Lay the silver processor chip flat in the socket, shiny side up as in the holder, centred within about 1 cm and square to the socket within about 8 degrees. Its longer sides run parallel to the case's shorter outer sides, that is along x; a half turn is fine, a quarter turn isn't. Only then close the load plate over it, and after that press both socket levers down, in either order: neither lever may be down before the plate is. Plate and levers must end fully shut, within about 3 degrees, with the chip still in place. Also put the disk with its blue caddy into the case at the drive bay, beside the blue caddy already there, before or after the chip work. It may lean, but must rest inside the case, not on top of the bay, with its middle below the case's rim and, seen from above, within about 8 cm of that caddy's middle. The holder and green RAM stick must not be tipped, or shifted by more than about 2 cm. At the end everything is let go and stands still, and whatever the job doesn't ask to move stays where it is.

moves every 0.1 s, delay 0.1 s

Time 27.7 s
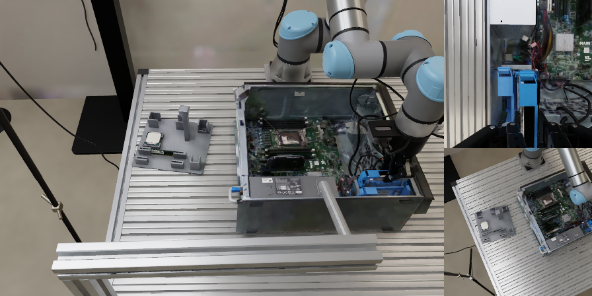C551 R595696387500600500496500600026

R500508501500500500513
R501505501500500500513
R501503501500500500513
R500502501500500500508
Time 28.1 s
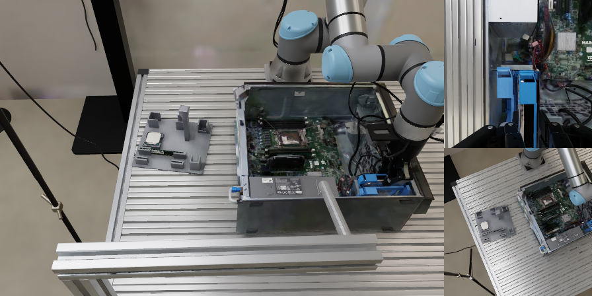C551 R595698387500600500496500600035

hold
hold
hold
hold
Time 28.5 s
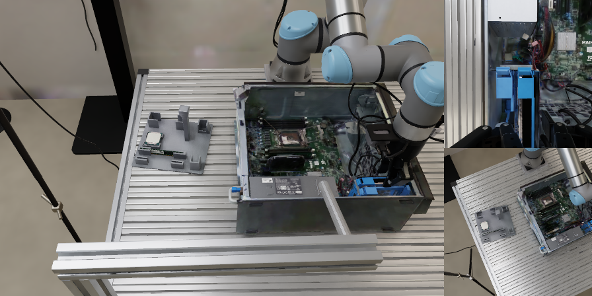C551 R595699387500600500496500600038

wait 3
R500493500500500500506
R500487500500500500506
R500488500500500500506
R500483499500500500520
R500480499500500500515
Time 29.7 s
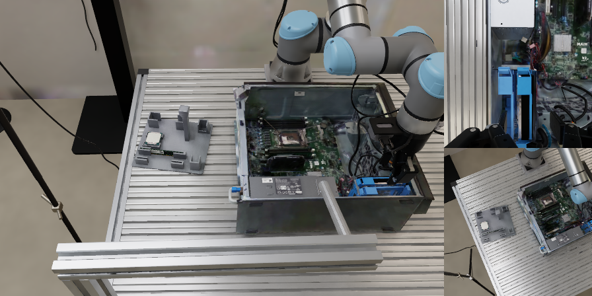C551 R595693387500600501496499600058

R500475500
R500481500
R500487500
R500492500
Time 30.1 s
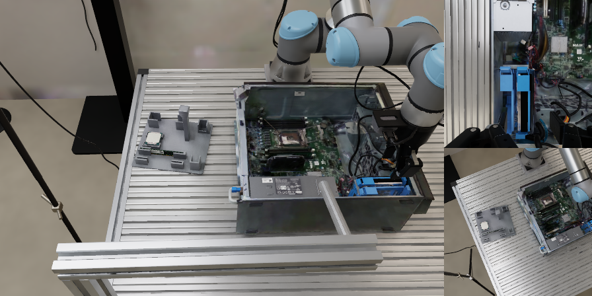C551 R596687387500600501496499600058

R500495500
R500497499
hold
hold
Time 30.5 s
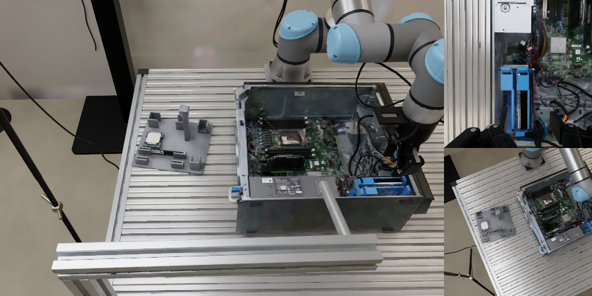C551 R596686387500600501496499600058

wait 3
R494502499500502500500
R478503496500506500500
R451505492500513500500
R419508489500522500500
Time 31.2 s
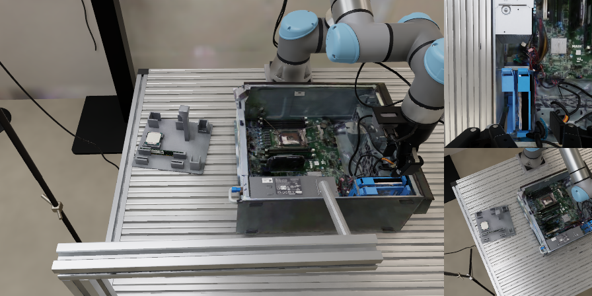C551 R595685387500600500496500600058

R386510490500531500500
R355512495500539500500
R380510498500532500500
R362511508500537500500
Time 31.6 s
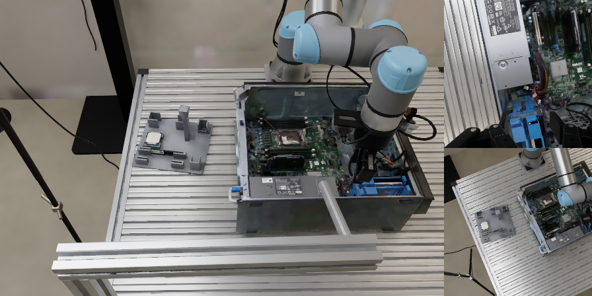C551 R574687383500600500516500599058

R398508509500528500500
R373510521500535500500
R350512536500542500500
R375510533500535500500
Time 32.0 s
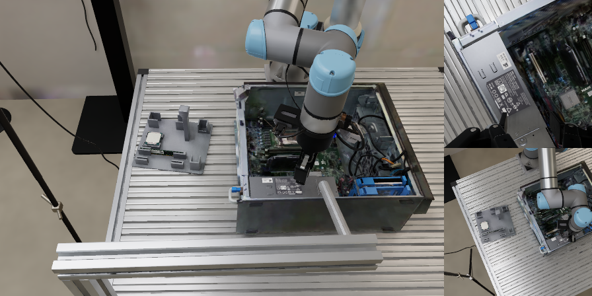C551 R540690385500600501546500589058

R355512550500542500500
R394509541500531500500
R376511560500538500500
R407508548500529500500
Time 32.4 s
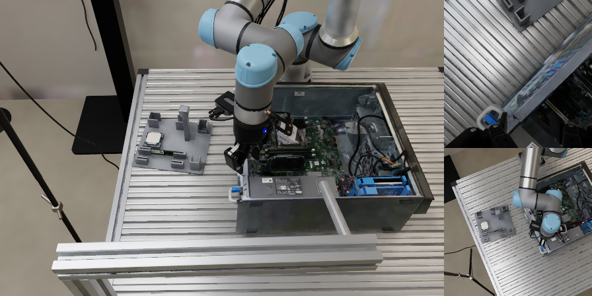C551 R508693394500600501572500569058

R388510568500536500500
R416507555500528500500
R401509575500534500500
R394510592500539500500
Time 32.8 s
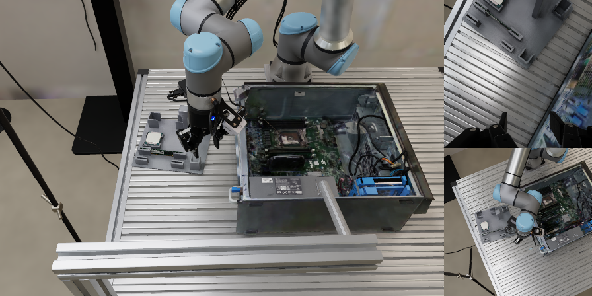C551 R483695407500600501588500548058

R414509578500532500500
R413509589500535500500
R419509593500534500500
R425509595500534500500
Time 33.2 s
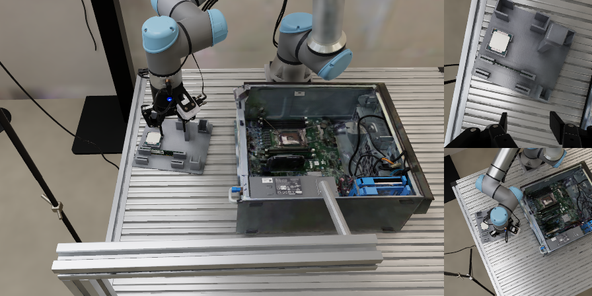C551 R460697426500600501598500520058

R436508588500531500500
R453506570500524500500
R470504547500516500500
R483502528500509500500
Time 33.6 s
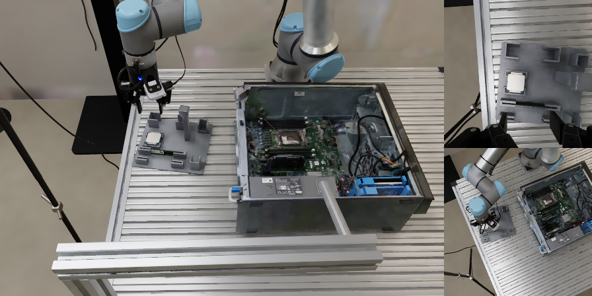C551 R443699446500600501600500495058

R492501515500505500500
R496501507
R499500504
R500500502
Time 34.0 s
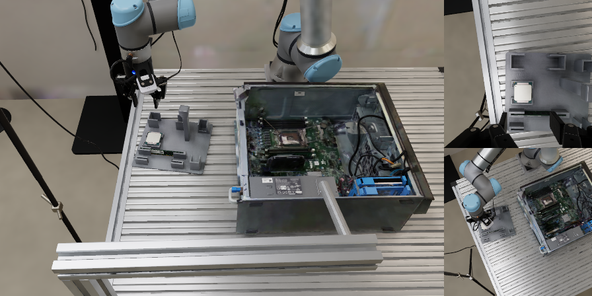C551 R440699451500600501599500489058

hold
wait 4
R498519499
R496559498
R498598499
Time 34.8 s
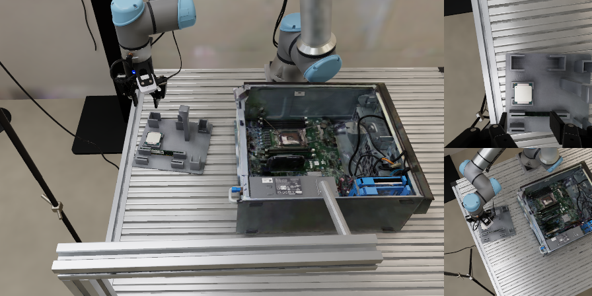C551 R440701452500600501599500488058

R501608500
R503586500
R504558500
R503532500
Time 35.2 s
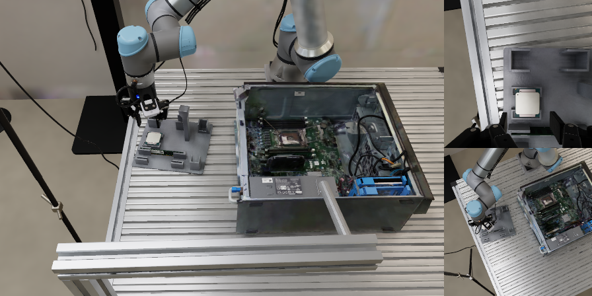C551 R440722452500600501599500488058

R502516500
R501508500
R501504500
R501503500
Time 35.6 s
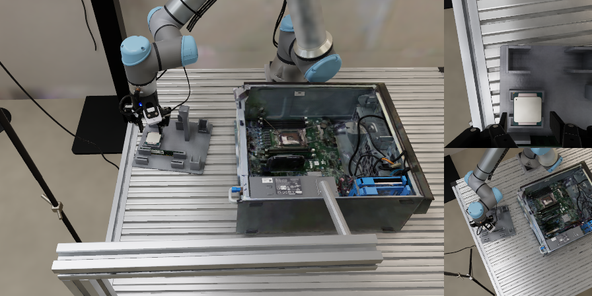C551 R440728452500600501599500488058

hold
hold
hold
hold
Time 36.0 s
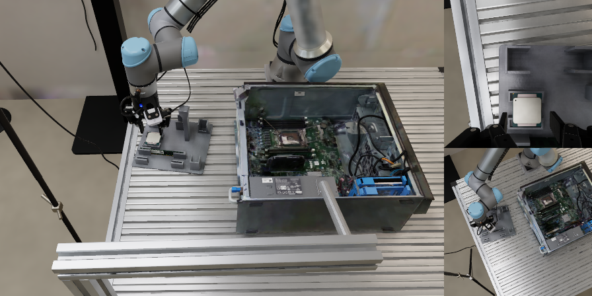C551 R440729452500600501599500489058

hold
R500505500
R500511500
R500517500
R500519500
R500518500
R500516500
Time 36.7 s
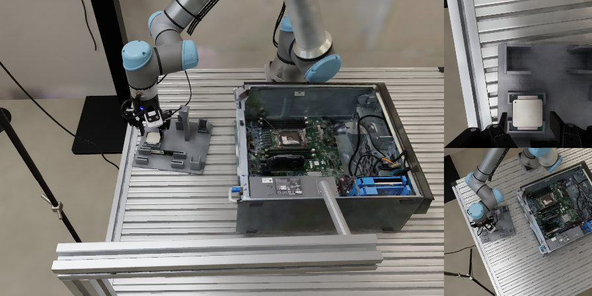C551 R440732452500600501599500489058

R500513500
R500510500
R500506500500500500460
R500504500500500500460
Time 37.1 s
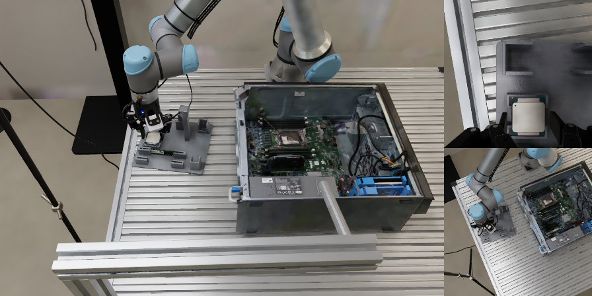C551 R440735452500600501599500489058

R500502500500500500460
hold
R500501500500500500460
R500501500500500500460
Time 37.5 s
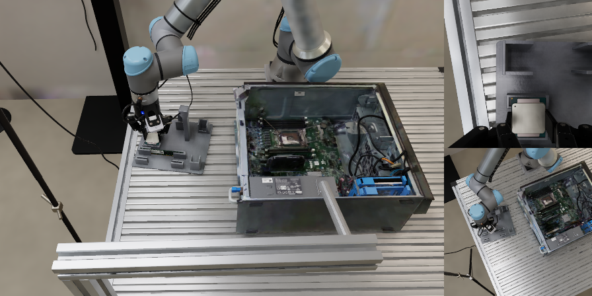C551 R440736452500600501599500489044

R500501500500500500460
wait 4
R501498500
R501495500
R501489500
R501483500
R500478500
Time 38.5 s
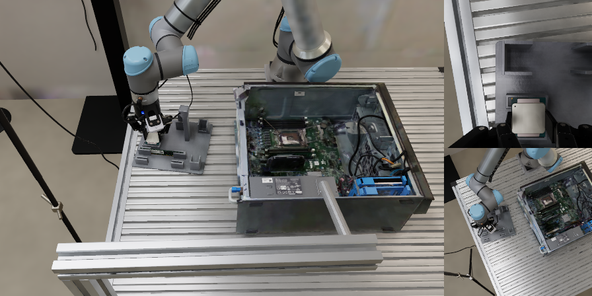C551 R441735452500600501599500489044

R499475500
R499474500
R499473500
R499473500
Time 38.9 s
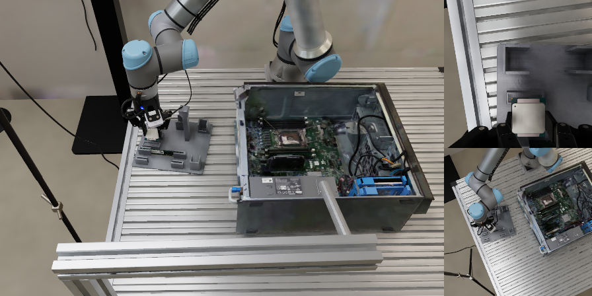C551 R441730452500600501599500489044

R499473500
R499473500
R499473500
R499473500
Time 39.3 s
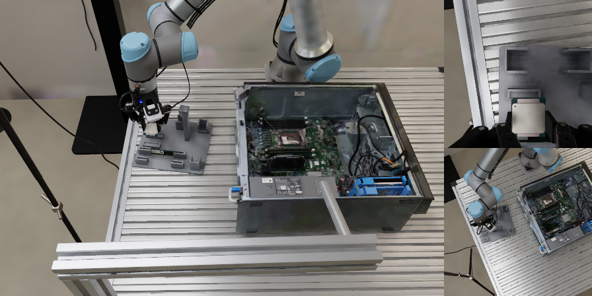C551 R441724452500600501599500489044

R499473500
R498473500
R498473500
R499473500
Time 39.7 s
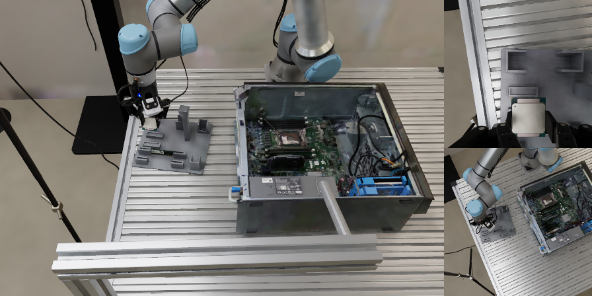C551 R441718452500600501599500489044

R499473500
R499473501
R499474501
R499480501
